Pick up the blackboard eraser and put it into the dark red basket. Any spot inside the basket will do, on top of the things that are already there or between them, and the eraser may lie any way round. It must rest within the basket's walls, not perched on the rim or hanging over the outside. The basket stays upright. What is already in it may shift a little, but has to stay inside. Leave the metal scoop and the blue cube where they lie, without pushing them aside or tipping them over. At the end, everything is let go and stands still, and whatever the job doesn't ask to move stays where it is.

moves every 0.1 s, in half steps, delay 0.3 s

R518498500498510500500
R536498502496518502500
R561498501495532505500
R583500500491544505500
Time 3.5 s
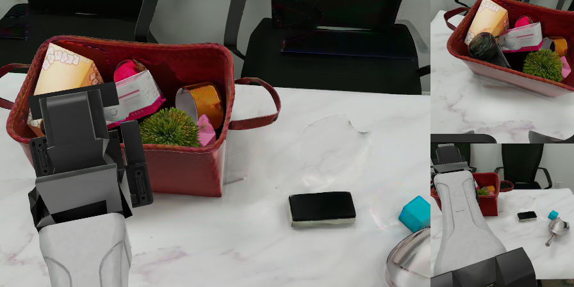C550 R465648352483569571597499525073

R592506497487550506500
R592508495485552506500
R592518497481552506500
R591526499479552507500
R589534501477552507500
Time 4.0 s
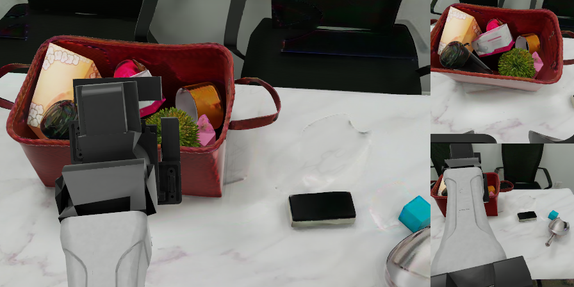C550 R478645354496568573600502504073

R589534499477552509500
R587534503479552509500
R587532505481554508500
R586536508481554508500
R586538510481554508500
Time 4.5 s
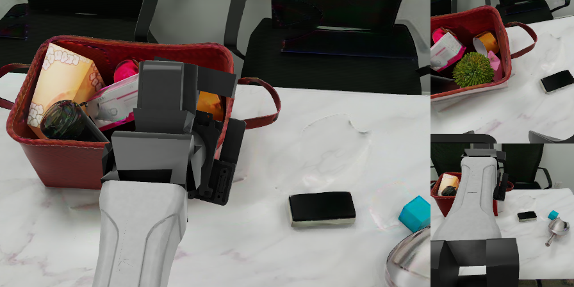C550 R496645356516572567596505471073

R584540512481554508500
R584542512481554508500
R580544514481554510500
R578546515481554510500
R575550517481556510500
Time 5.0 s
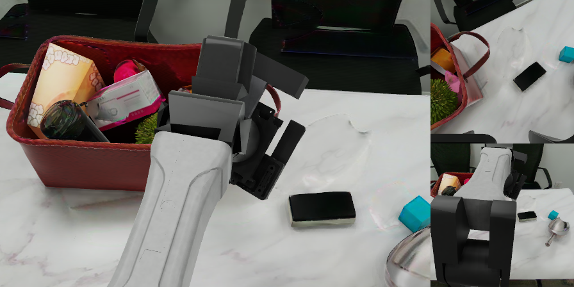C550 R513648362533577554581506441073

R573552517479556511500
R564554516479554511500
R556552509481548508500
R544550499481542508500
R527542489483530506500
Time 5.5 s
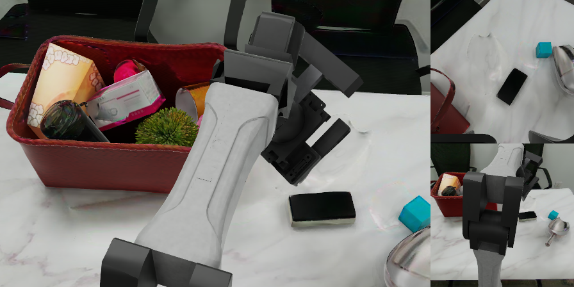C550 R528653370544581537558506418073

R523538489485524506500
R519538490485522506500
R521538493485522506500
R519540494485520506500
R517542488485518506500
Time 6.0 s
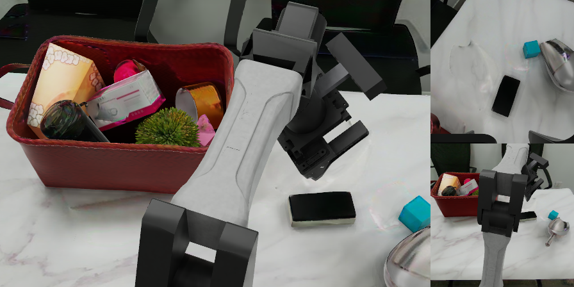C550 R536657374549584525540504409073

R515540488485516506500
R517538488485516506500
R517536492485516506500
R512536486485514506500
R506536481484510504500
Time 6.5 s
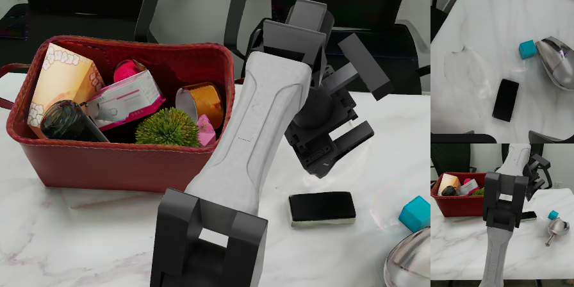C550 R538658376549585520532504405073

R503534477484506504500
R504532479486506504500
R502532482486504504500
R502532482486504504500
R502530484488504503500
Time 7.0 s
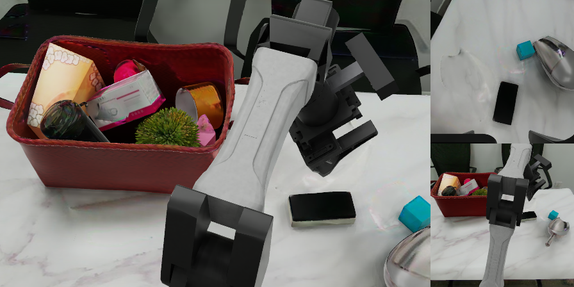C550 R540659377550585517528503404073

R503526488490502503500
R501520492494502503500
R500508498
hold
R500498504
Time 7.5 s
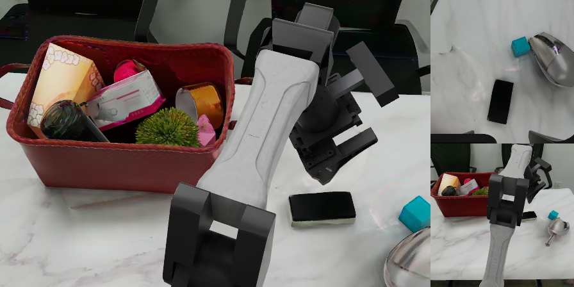C550 R540662375549586512526499403073

R500496504
R500496504
R500498504
R500498504
R500498502
R500498502
R500498502
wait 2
R500496502
R498496500
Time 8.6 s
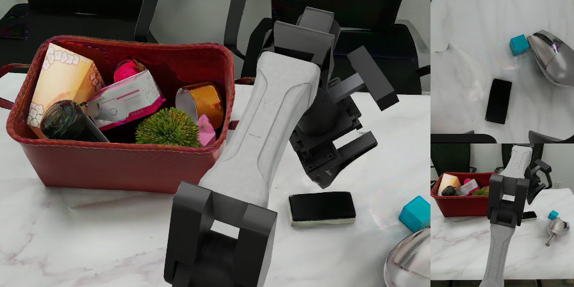C550 R540663375549587511526498403073

R498494500
R519516508500506498500
R538538515501512496500
R540540515501514496500
R544560517501518496500
R542572517501520496500
R538578515501520494500
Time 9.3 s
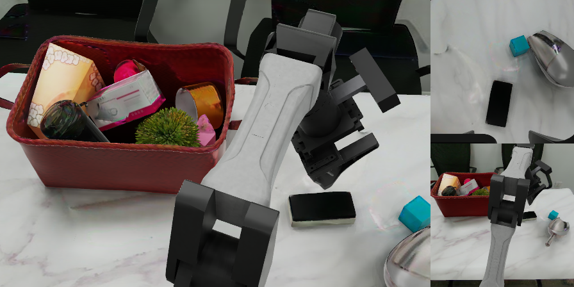C550 R542665376549586510524498403073

R534590514500520496500
R530596512500518496500
R528590513501516496500
R521562509501510496500
R517552510503506496500
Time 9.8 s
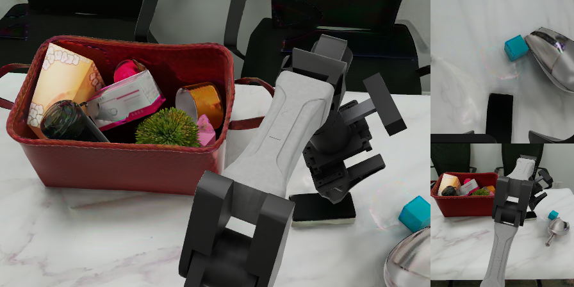C550 R549678377552585504513497401073

R515546510503504496500
R513548506
R513540506
R513534506
R510532503
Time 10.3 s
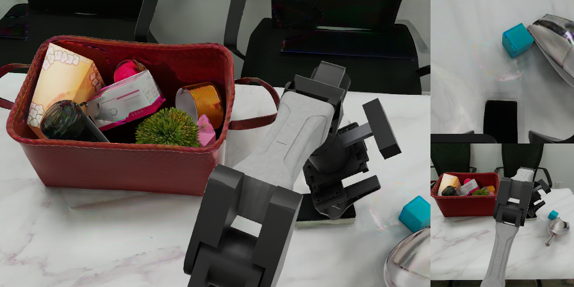C550 R551690378553585502509497400073

R508534501
R508538497
R508536497
R508538497
R505534495
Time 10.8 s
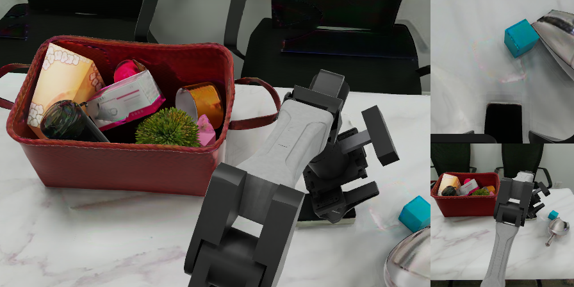C550 R552694379554584504508499400073

R505530495
R503524496
R503520496
R503520496
R503520494
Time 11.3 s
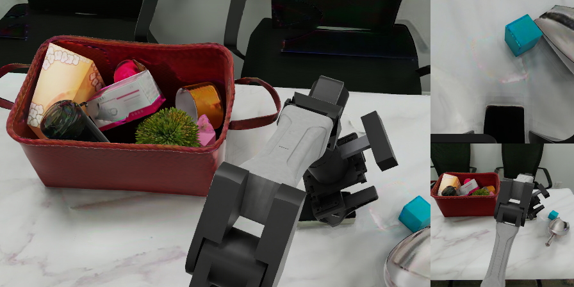C550 R552697379554584504508499400073

R503518494
R501510496
R502502498
hold
hold
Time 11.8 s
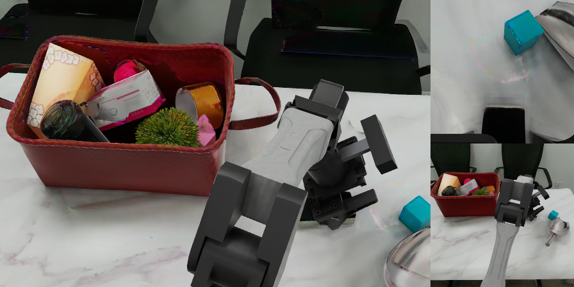C550 R552699379554584502508498400073

R500498500500500500460
R500498500500500500460
R500498500500500500460
R498498500500500500460
R500498500500500500460
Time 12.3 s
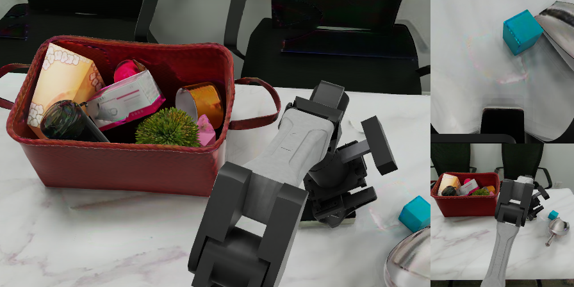C550 R553699378554584502508498400054

R498498500500500500460
R500476498
R500454496
R497412494
R497374494504496498490
R493356495506482497490
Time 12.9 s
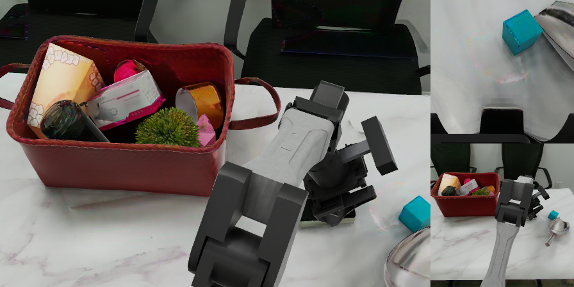C550 R552699378554584501507497400049

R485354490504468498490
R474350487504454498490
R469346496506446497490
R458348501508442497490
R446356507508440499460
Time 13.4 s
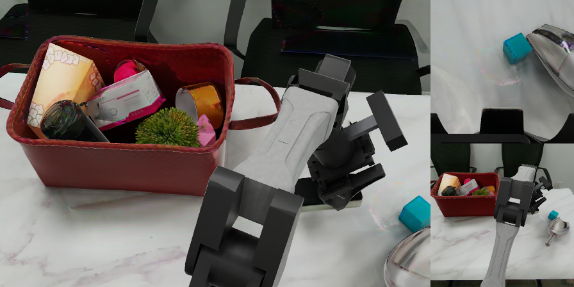C550 R552684377554584504514496401049

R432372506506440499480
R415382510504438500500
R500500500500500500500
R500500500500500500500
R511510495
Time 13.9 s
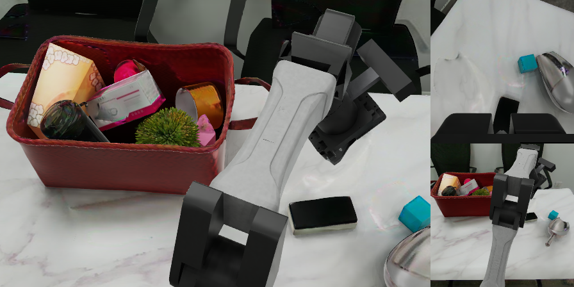C550 R547662378551583522542498409000

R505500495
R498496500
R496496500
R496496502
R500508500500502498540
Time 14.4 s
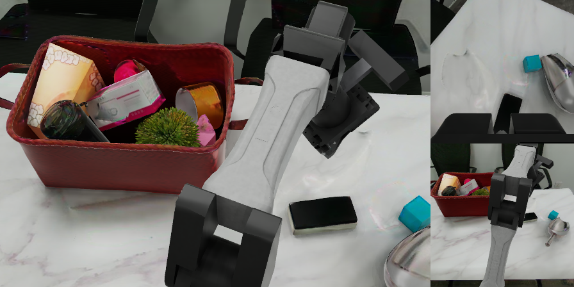C550 R546661378550583523544498410000

R504520498501508496540
R509538493501514494540
R511538495505520491540
R516524500513524488528
R521510507520528483518
R519510510522530483500
R518512512522530481500
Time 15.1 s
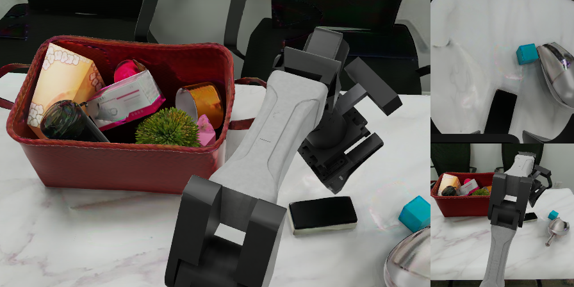C550 R546673375551585514539492408066

R516516516520530481500
R512520517520530481500
R510530519518522486500
R510544515515514490500
R508540513511508493500
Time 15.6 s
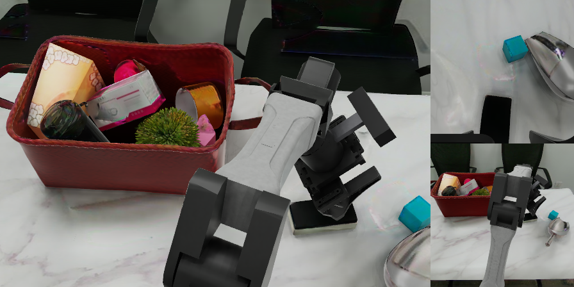C550 R549683373559580506522492403075

R508534515509504495500
R508530517509502495500
R506534515507502495500
R503536510
R503528510
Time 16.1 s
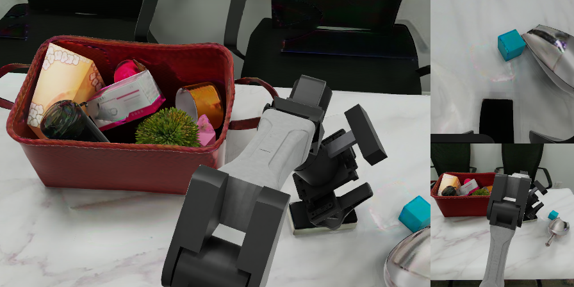C550 R550690374563577506514495401075

R503522510
R503520510
R501522506
R500528504
R500526502
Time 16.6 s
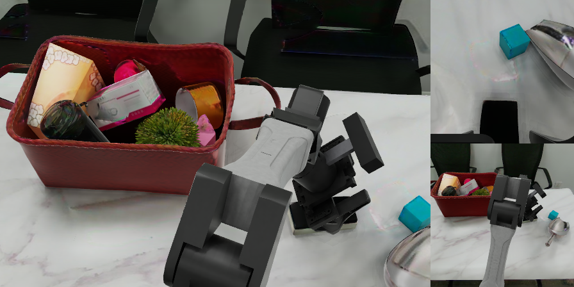C550 R550695375564577506514497401075

R500520504
R500512504
R500508504
R500508504
R500508502
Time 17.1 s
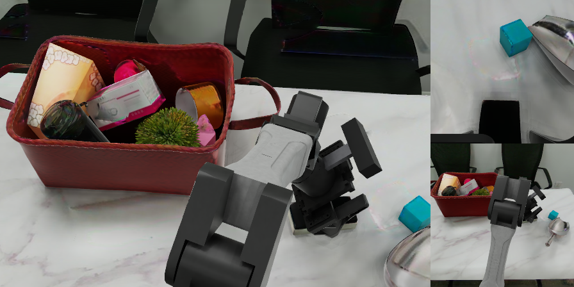C550 R551698375564576507514497401075

R500508502
R498506500
hold
hold
hold
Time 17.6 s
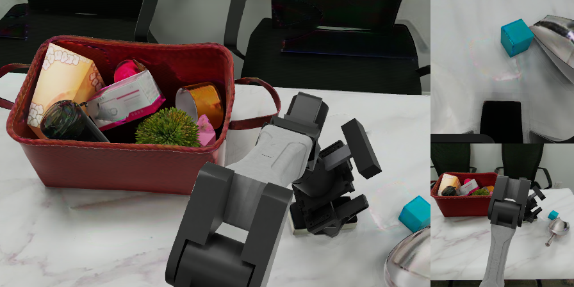C550 R551698375565576507514498401075

hold
R498500500500500500460
R498498500500500500460
R498498500500500500460
R498500500500498502460
R500498500500498502460
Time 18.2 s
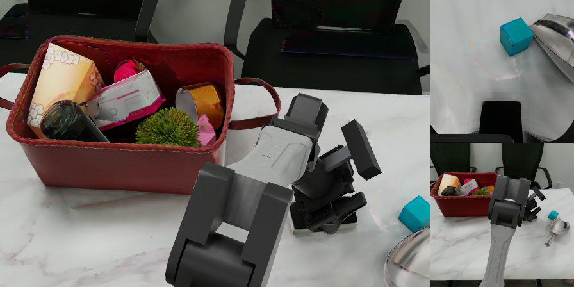C550 R551699375565576507513498401055

R500500500500498500460
R500480498
R499462494
R497416490
R496372486500496502490
R493338491502480500490
R496354499506480499490
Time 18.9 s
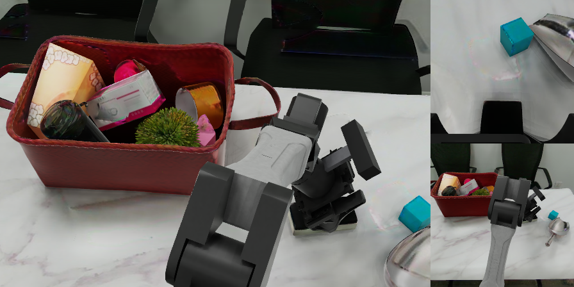C550 R551699375564576506513497401049

R490356497506468499490
R480366498502458502490
R470366500499448504490
R459354507500442504490
R449346512504440501490
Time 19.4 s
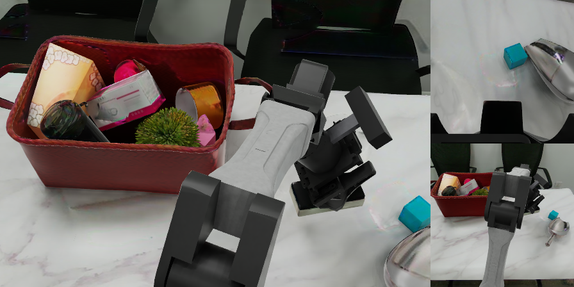C550 R549680374563576512522497403049

R429354515502440502490
R411368515500438502490
R403394514498440502490
R402414508496446502490
R421430498496456502490
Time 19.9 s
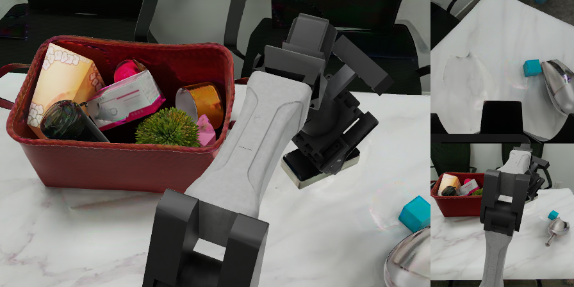C550 R542659378555578531551497414049

R424436501500458502490
R422442504500458502490
R426448503500462502490
R418448508504458501490
R415456512504458501490
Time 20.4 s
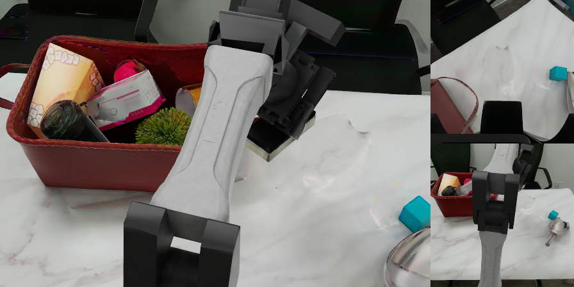C550 R526649383543579543574497433049

R425464509502462502490
R419462510502460502490
R423464511504460501490
R427474511502462502490
R450486506500472502490
